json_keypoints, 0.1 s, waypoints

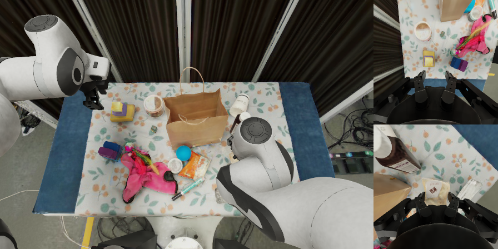R 413 -176 104, 7 -11 -99, -71 -71 3, 64. L 546 345 221, -1 0 -100, -99 -11 1, 55. Camera 201 -14 879, 39 6 -92, 10 -99 -2
{"right": {"points": [404.7, -163.1, 222.7, 442.8, -146.7, 102.5, 383.7, -205.9, 104.9]}, "left": {"points": [546.4, 344.9, 341.4, 508.3, 340.6, 221.6, 582.9, 348.5, 221.1]}}

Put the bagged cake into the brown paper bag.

{"right": {"points": [412.5, -165.2, 300.9, 432.4, -128.7, 180.8, 391.0, -201.5, 181.1]}, "left": {"points": [546.5, 344.9, 341.4, 508.1, 340.6, 221.7, 583.2, 348.6, 221.2]}}
